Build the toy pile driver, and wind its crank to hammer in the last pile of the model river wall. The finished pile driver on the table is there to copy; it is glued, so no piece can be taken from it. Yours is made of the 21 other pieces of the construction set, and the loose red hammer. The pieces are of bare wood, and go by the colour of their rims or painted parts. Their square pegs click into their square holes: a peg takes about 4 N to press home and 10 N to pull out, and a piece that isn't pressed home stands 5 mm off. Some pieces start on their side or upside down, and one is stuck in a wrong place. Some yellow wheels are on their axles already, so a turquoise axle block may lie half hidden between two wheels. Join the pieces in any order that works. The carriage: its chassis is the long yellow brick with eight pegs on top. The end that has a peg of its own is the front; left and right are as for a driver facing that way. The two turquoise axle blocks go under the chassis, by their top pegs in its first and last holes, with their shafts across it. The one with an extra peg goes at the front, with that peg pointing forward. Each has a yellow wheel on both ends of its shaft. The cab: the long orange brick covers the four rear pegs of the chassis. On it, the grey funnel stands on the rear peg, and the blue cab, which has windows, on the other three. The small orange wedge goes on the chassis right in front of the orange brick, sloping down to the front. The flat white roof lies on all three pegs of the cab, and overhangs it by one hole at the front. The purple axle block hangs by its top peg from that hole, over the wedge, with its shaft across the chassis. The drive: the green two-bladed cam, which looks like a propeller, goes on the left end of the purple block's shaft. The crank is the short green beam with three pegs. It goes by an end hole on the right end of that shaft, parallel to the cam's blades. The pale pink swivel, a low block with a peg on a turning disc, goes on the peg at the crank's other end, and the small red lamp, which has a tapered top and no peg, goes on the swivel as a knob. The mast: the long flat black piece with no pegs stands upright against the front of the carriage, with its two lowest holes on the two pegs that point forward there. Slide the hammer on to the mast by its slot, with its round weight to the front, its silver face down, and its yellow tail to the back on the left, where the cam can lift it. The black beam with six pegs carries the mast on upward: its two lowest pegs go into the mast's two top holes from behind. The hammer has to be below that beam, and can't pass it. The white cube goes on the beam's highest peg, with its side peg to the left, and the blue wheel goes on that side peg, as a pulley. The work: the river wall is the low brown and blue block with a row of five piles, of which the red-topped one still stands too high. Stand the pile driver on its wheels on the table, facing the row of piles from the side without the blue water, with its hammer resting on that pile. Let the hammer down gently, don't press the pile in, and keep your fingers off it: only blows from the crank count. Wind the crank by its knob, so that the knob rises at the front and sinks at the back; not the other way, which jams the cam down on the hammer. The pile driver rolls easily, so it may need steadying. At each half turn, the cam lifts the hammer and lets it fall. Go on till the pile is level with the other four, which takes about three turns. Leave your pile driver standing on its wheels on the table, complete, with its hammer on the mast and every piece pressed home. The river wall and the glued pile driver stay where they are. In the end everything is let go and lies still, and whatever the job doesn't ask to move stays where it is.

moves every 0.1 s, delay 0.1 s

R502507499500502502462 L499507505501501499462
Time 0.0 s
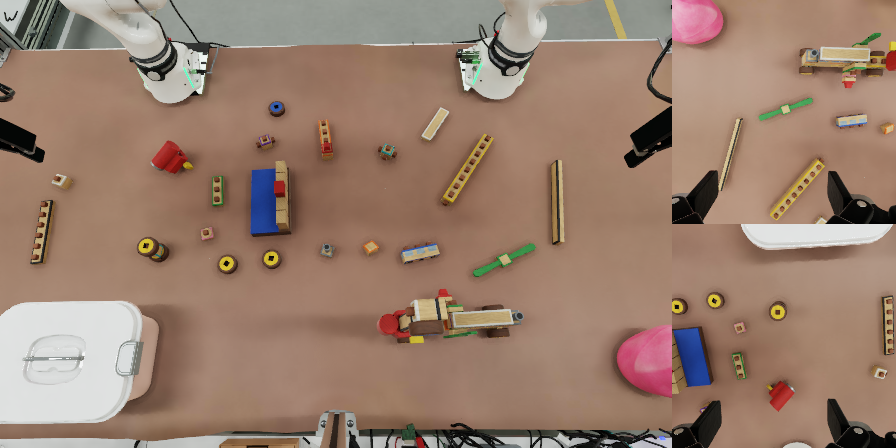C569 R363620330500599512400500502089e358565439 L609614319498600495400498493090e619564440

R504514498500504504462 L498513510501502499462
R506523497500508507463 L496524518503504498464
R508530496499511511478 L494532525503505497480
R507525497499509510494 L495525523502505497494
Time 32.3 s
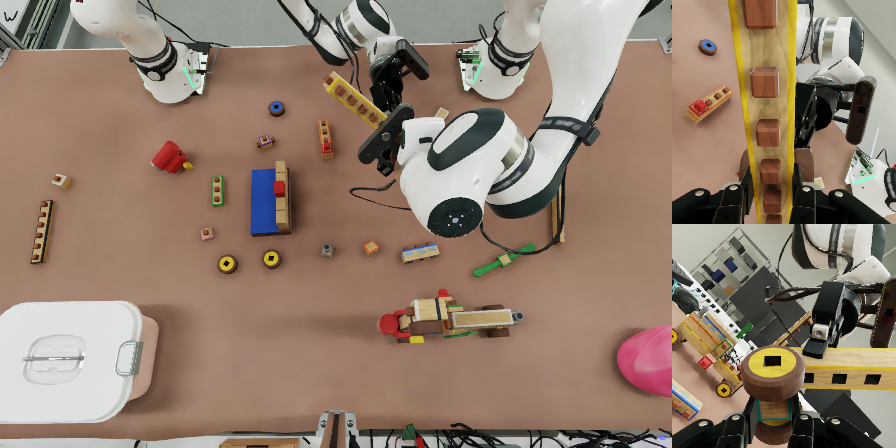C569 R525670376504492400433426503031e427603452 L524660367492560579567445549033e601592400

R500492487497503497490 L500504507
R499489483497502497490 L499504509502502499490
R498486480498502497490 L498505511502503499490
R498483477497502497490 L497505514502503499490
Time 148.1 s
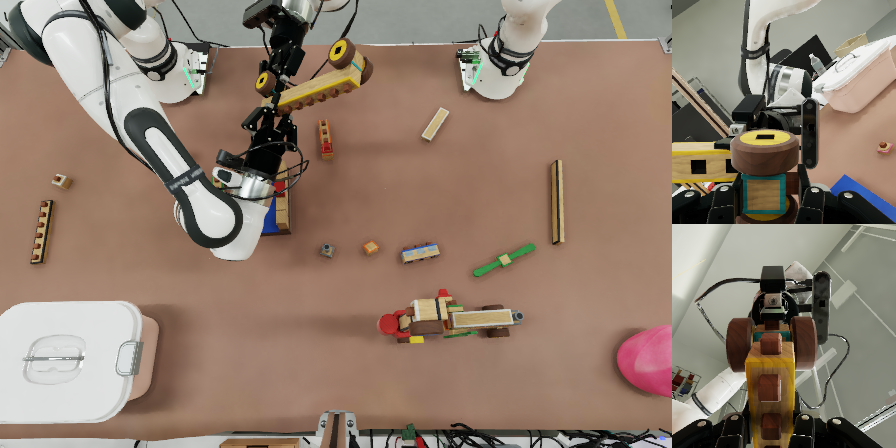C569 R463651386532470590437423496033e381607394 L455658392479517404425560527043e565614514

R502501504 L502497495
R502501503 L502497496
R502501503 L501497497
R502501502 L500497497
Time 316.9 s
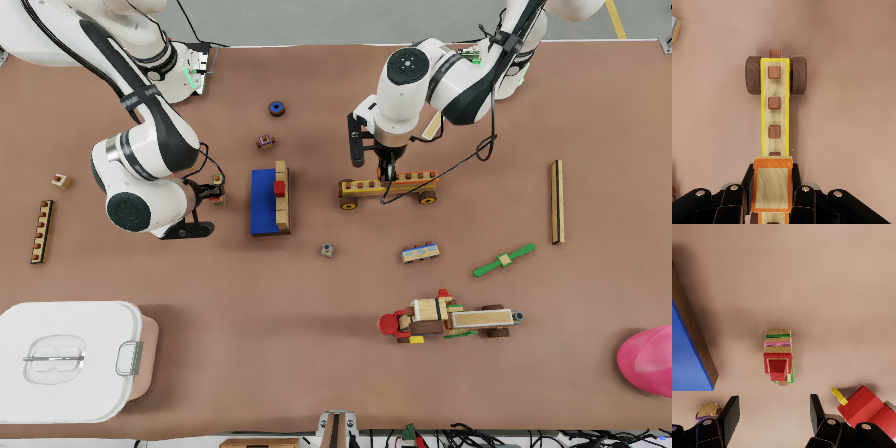C569 R403707359498585553400501494064e362580411 L521700364499600499495500600032e594570434

L499500499
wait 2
L500504500
L501508500
L501511500
L502513500
L502514500
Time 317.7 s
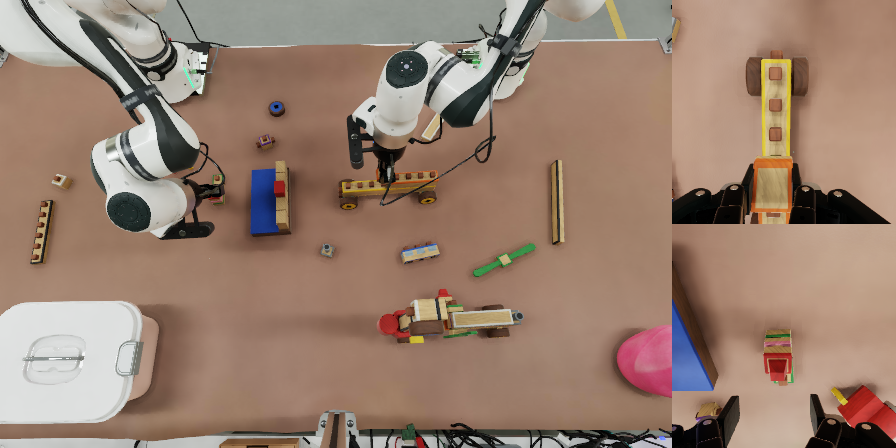C569 R403707359498585553400501494064e362580411 L521702363499600499494500600032e593571433

L503513500
L503512500
L503511501
L503508501
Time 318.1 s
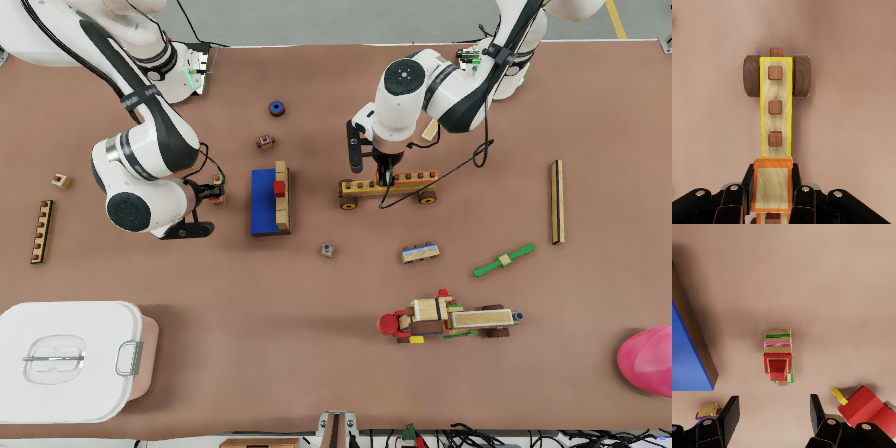C569 R403707359498585553400501494064e362580411 L521706363499600500494500600032e592572432

L504506501
L504503501
L505502501
L505501501
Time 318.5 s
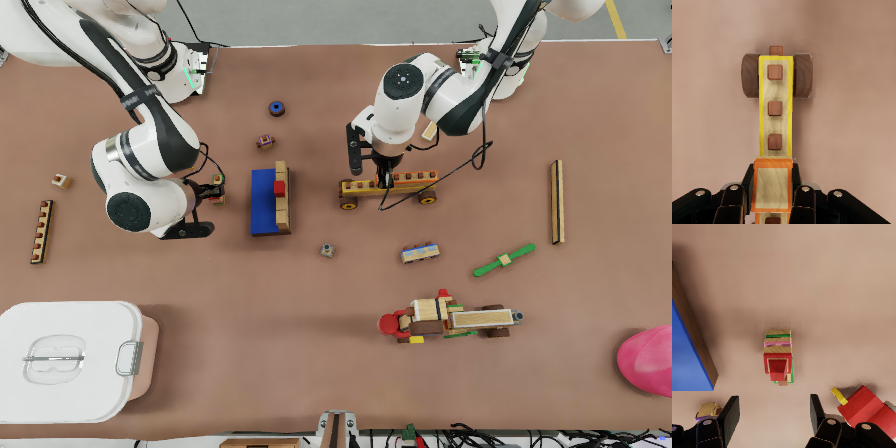C569 R403707359498585553400501494064e362580411 L521708363499600500494500600032e591573431

L505502501
L505502502
L505502502
L505502502
L505501502
L505501502
L505501502
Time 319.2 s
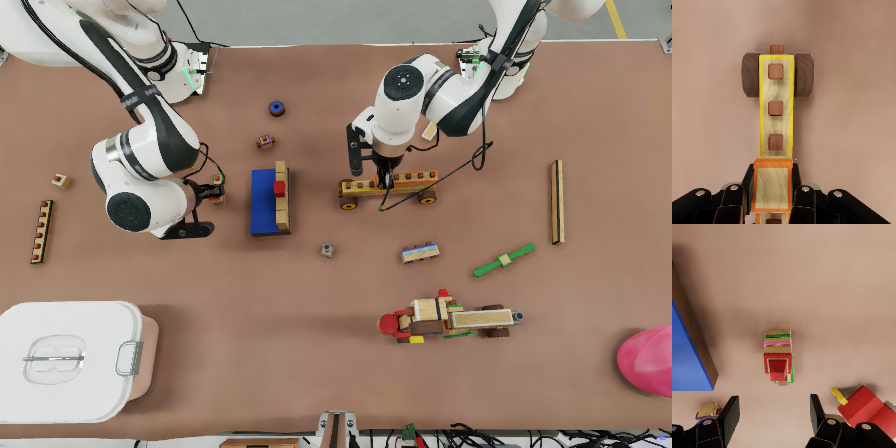C569 R403707359498585553400501494064e362580411 L521709363499600500494500600032e591573431

L505500502
L503499502
L502498502
L501498502
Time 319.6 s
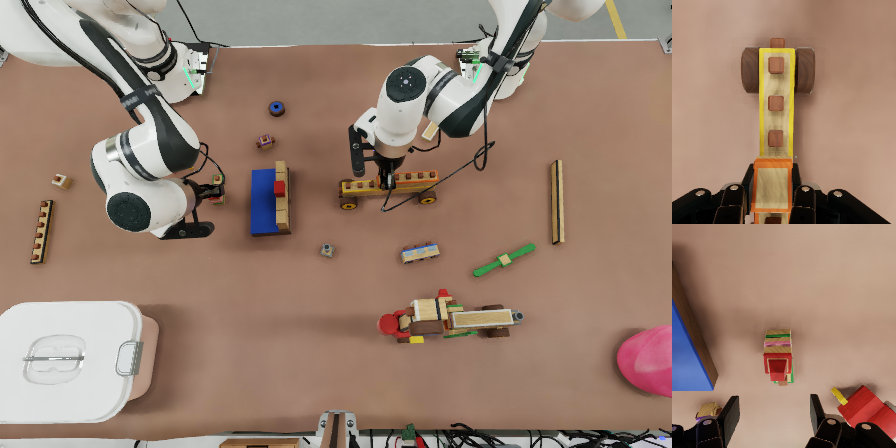C569 R403707359498585553400501494064e362580411 L522710363499600500494500600032e591573431

L500498502
L500498501
L500498501
L501499501
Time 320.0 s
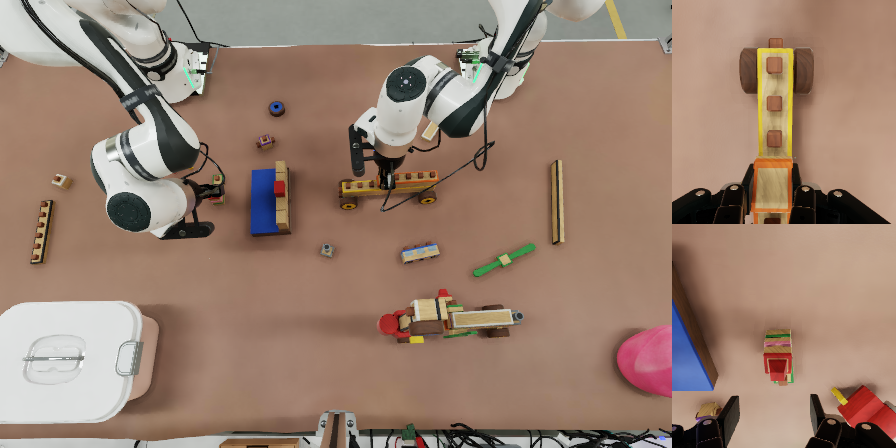C569 R403707359498585553400501494064e362580411 L522710363499600500494500600032e591573431

L501500501
hold
L501501500
L501502500
L501502500
L501503501
L501503501
L501503501
L501503501
L502503501
L502503501
L502503501
L502503501
L502503501
L502503501
L502503501
L502503501
L502503501
L502503501
L502500501
L502498501
L501496501
L500495501
L500495501
L500495501
L500495501
L501496501
L501496501
L501496501
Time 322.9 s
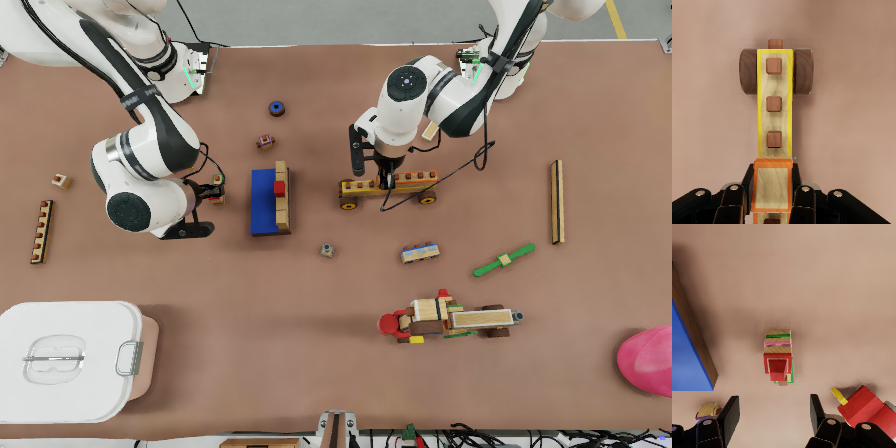C569 R403707359498585553400501494064e362580411 L522710363498600499495501600032e591573431

L501496500
L500497499
L500497498
L500498498
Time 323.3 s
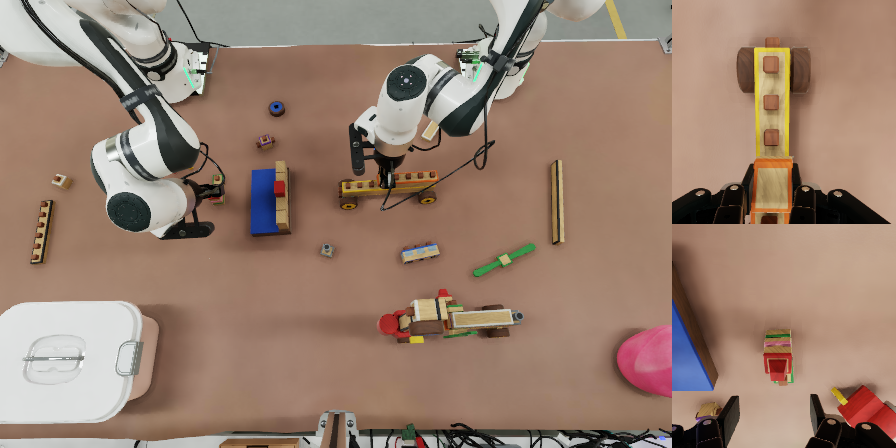C569 R403707359498585553400501494064e362580411 L522709364499600500495500600032e591573431

hold
L500501499
hold
L500502499
L500503499
L500503499
L500504499
L500505499
L499505499
L499505499
